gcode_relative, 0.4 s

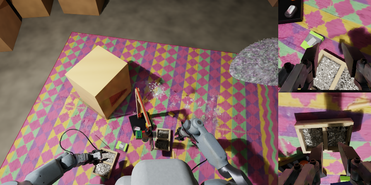R 374 -200 165, 4 25 -97, -99 16 0, 26. L 255 277 218, 21 -65 -73, -97 -21 -10, 35. Camera 42 43 1476, 48 0 -88, -3 -100 -2

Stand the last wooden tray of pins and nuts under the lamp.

T1 G91 G1 X-0.6 Y-0.9 Z1.2 A-0.1 B0.0 C0.0 S27.4
T2 G91 G1 X-6.0 Y30.1 Z-48.9 A10.9 B2.9 C-11.0 S34.6
